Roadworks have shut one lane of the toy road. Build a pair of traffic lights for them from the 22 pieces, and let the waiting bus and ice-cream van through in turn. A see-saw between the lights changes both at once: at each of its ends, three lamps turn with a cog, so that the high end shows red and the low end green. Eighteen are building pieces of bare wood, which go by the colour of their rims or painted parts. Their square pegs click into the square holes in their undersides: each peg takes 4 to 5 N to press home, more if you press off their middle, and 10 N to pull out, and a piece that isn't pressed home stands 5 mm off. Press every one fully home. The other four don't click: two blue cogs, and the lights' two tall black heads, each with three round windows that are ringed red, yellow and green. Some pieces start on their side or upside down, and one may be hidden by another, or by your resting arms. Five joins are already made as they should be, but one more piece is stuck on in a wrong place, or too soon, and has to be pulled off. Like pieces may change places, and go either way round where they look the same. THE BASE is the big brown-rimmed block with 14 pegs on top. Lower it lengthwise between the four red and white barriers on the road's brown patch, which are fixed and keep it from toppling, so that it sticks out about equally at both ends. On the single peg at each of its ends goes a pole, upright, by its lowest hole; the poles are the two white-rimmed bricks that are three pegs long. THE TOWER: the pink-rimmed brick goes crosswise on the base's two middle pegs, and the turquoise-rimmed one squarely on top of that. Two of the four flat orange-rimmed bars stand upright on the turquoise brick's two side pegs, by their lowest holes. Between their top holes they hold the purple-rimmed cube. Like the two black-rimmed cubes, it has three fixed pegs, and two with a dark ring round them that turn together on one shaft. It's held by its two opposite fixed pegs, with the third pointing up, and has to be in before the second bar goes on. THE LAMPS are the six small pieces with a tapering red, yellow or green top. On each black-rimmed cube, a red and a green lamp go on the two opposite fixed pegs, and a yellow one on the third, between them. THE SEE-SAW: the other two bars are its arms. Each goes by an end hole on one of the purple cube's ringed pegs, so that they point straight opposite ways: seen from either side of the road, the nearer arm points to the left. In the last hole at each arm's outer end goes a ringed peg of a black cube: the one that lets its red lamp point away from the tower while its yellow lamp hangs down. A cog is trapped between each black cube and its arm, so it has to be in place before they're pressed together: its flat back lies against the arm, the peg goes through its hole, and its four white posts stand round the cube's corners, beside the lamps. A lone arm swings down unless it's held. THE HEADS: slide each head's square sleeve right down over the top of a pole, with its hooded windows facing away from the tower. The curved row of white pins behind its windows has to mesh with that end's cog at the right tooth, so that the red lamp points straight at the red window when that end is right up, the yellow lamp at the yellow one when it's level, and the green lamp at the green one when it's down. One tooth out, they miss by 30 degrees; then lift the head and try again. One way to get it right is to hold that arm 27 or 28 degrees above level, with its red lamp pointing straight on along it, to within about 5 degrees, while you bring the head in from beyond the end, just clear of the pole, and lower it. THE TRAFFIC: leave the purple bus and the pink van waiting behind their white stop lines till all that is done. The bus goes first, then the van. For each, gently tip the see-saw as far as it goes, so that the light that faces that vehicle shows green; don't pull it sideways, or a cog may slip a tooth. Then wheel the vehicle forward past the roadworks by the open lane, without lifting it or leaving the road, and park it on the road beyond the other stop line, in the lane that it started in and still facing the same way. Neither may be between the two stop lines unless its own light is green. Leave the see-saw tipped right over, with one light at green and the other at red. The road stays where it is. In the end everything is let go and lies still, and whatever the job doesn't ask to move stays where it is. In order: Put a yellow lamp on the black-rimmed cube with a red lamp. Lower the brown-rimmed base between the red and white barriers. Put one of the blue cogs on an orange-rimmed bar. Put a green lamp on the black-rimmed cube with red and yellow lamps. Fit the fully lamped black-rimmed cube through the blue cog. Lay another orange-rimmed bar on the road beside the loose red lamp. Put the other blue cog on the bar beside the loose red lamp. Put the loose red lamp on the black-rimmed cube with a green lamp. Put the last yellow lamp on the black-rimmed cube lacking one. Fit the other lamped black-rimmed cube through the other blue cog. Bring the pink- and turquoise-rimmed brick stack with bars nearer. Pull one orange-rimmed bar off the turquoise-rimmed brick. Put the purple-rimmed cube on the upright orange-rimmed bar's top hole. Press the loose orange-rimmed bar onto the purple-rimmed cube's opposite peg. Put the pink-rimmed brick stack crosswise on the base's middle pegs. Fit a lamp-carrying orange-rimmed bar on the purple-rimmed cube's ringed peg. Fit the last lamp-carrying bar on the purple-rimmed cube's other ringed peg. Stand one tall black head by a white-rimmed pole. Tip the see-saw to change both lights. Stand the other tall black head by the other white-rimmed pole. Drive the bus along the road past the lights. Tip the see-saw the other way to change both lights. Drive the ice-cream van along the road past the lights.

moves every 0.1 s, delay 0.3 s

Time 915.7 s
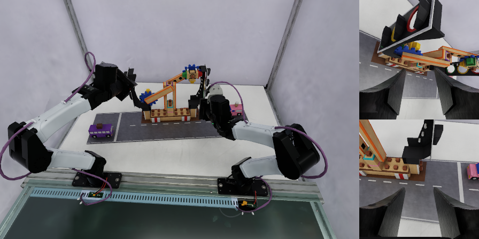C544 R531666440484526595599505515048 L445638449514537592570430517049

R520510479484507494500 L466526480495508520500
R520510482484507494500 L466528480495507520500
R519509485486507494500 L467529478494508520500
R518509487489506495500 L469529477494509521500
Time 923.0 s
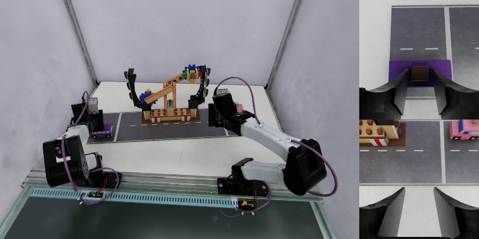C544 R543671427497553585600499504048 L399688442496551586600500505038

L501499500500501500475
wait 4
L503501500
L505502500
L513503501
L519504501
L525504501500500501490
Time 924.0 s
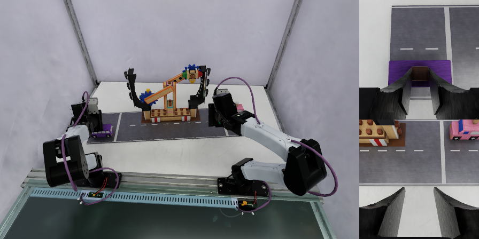C544 R543671427497553585600499504048 L399688442496551586600500505026

L525504500500499501490
L524504499
L522504499500496500490
L521504499500495500490
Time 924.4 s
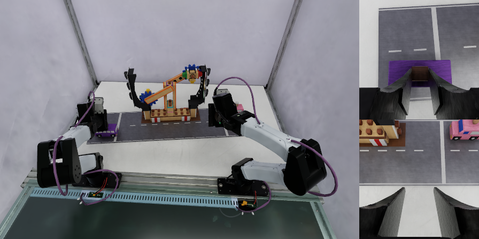C544 R543671427497553585600499504048 L407688443501551586600500499026

L520504500500494501490
L522503500500494501490
L523501501501494500490
L523501502500493500490
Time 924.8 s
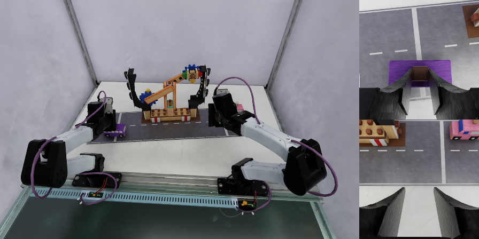C544 R543671427497553585600499504048 L417688442504551586600500495026

L523501502499492500490
L526501502499492500490
L528501501499492500490
L529501501499492500490
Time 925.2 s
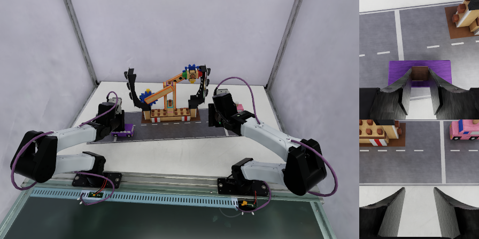C544 R543671427497553585600499504048 L427688442506550587600500493026

L530501501499492500490
L530501501499491500490
L531502500499491500490
L530503500499491501490
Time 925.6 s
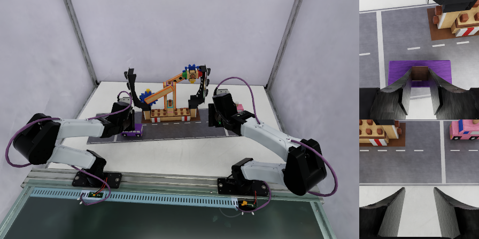C544 R543671427497553585600499504048 L438688443505550586600500494026

L530503500499492501490
L530503500499492501490
L530503500499492501490
L531503500499493501490
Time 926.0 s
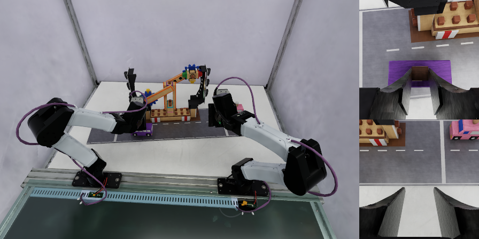C544 R543671427497553585600499504048 L453688443503550586600500497026

L532503500499494501490
L531503500499494501490
L532503500499495501490
L531503500499495501490
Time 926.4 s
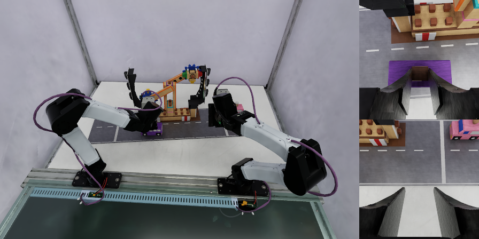C544 R543671427497553585600499504048 L465688444501550587600500499026

L528503500499496501490
L520503500499496502490
L515503500499496502490
L511503499499496503490
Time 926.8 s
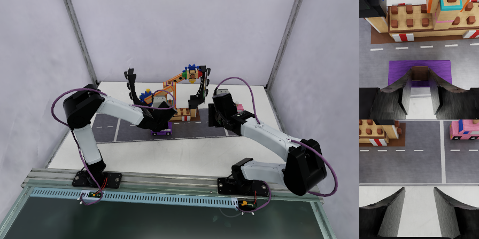C544 R543671427497553585600499504048 L478688444500550587600499501026

L509503499499497503490
L508503499499497503490
L506503499499497502490
L503503499499497502490
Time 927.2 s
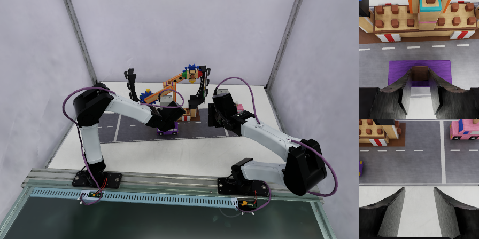C544 R543671427497553585600499504048 L485688444499551586600499501026

L503503499500497502490
L504503499500498503490
L506503499500498503490
L505503499
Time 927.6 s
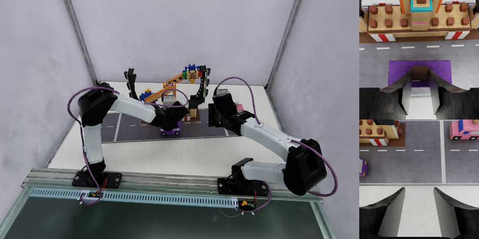C544 R543671427497553585600499504048 L487688444499551586600499502026

L501503499
L498503499499498502490
L497503499499498502490
L498503498
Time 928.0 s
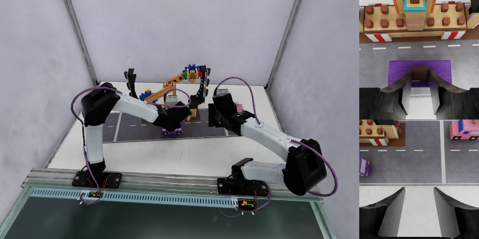C544 R543671427497553585600499504048 L490688444499551586600499502026

L497503498
L497503498
L497503498
L498503498
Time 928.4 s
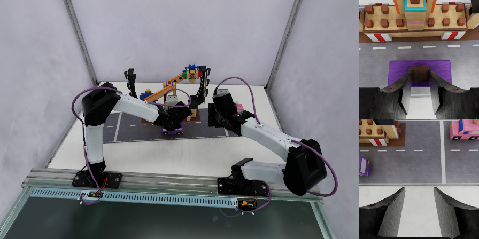C544 R543671427497553585600499504048 L490688444498551586600499503026

L498503498
L498503498
L497503498
L498503498
L497503498
L498503498
L498503498
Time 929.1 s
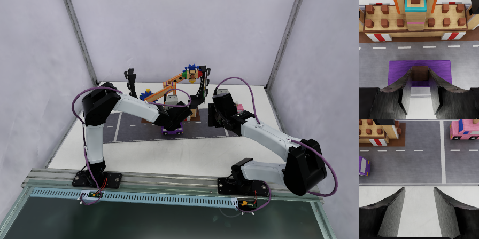C544 R543671427497553585600499504048 L490688445498551586600499503026

L497503498
L497503498
L498503498
L497503498
L498503498
L497503498
L497503498
L498503498
L498503498
L497503498
L499502499500500501490
L500500500
L500500500500500500524
L500500500500500500524
L500500500500500500522
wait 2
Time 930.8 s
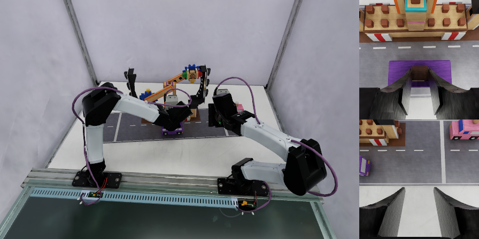C544 R543671427497553585600499504048 L490688445498551586600499504036

hold
hold
L499497498
L499493497
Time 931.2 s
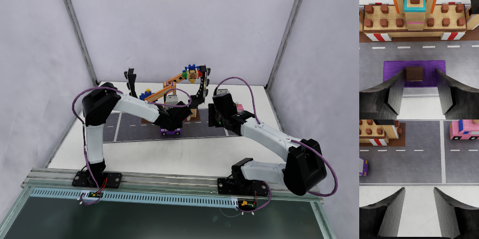C544 R543671427497553585600499504048 L490688445498551586600498504048

L499484493
L499474489499500501500
L494465488
L490456490500500498500
R494498501 L476453495501501496500
R488495503499501500500 L467454499501501495500
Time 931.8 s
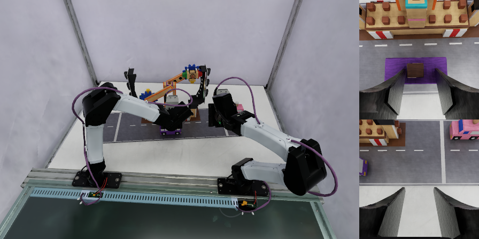C544 R543671427497553585600499504048 L490688443496552585600502503048

R488494504 L470465500501501496500
R479488508499502501500 L460477501501501500500
R473481512501503502500 L456486499500503503500
R468477514502504503500 L452489498500504504500
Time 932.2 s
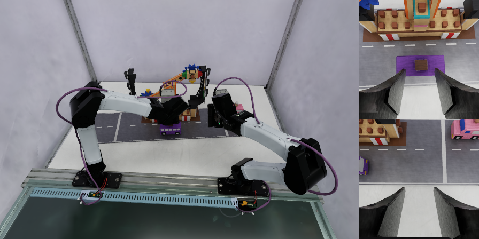C544 R541672427496555584600499505048 L486675441500552585600496502048

R464479513502504503500 L452483498502504501494
R463482513502505502500 L454481497503505500494
R462484513503506502500 L455484496503505500495
R460486511503506501500 L455489494504506501500
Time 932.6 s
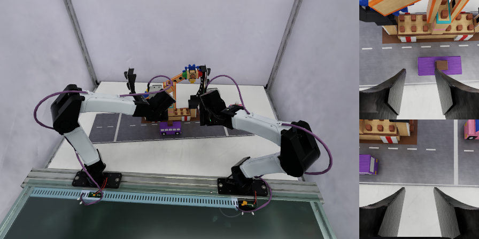C544 R532672430495558581600499507048 L473671440500553585600496502048

R460487509504506501500 L455492493505506501500
R461487508505506502500 L457495492506507501500
R461490506505505502500 L460497491507507502500
R461492505505505502500 L463499491508507502500
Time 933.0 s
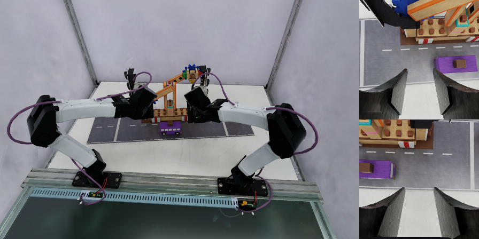C544 R519672433495559581600499507048 L458667439503552586600495499043

R461492504506505502500 L466502491509507503500
R463492504506505502500 L469504493509507503500
R468492503506505502500 L475504495509506503500
R474491504506505503500 L481504496508506503500
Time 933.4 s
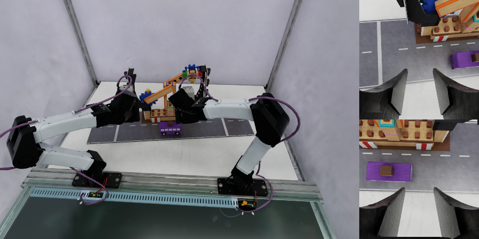C544 R506673433495559581600498507048 L445667435507547588600495495043

R479491504506505503500 L486504497508506503500
R486489505506504503500 L492502500506505502500
R488489507506504502500 L494501501506504502500
R490490508506504502500 L496500502505503502500
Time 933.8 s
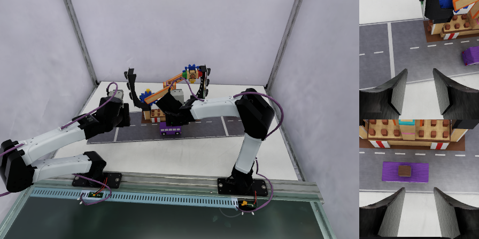C544 R496676433496558581600498506048 L436668432510541591600496491043

R490491508506503502500 L495500501506503501500
R490493507505503502500 L495500501505502501500
R491492506505503502500 L496500502505502501500
R493493507505502502500 L498500503504501501500
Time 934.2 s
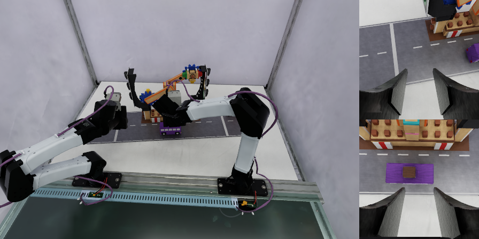C544 R493678434497557582600498505048 L433669431512539591599498488043

R494494507505502502500 L499499503504501501500
R495492507505502502500 L499498503504501500500
R497493505504502500500 L500497504504501500500
R500495504503502499500 L500497504504500500500
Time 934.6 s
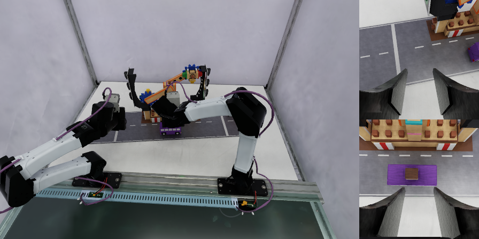C544 R492679435497556583600499505048 L432670430512538592599499487043

R501495503503502498500 L500498504504500500500
R501494503503502499500 L500498504504500500500
R501494503503502499500 L499498504504500500500
R501494503503502499500 L499497504504500500500
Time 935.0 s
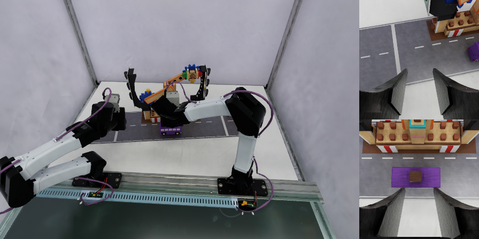C544 R490679436495555583600501505048 L432670430513537592599499486043

R502494502502502498500 L500497504504500500500
R502495502502502498500 L500497504504500500500
R502495502502502498500 L500497504504500500500
R502495502502502498500 L499497504503500500500
R502495502502502498500 L499497503503500500500
R502495502502502498500 L499498503503500500500
R502495502502502498500 L500498503
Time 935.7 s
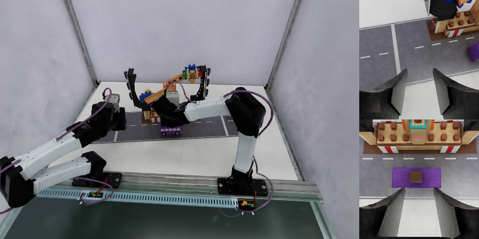C544 R490679436495555583600502505048 L432670431513537592599499486043

R501494502502502499500 L500498503
R500494501 L499498502
R499495501 L499498502
R499495500 L499498502
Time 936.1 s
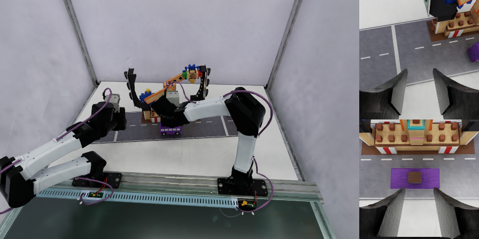C544 R491679436497554584600500504048 L432670431513537592599500486043

R499496500 L499498502
R499496500 L499499502
R498496500 L499498502
R498496500 L499498502
R498496500 L499498502
R498496500 L500498502
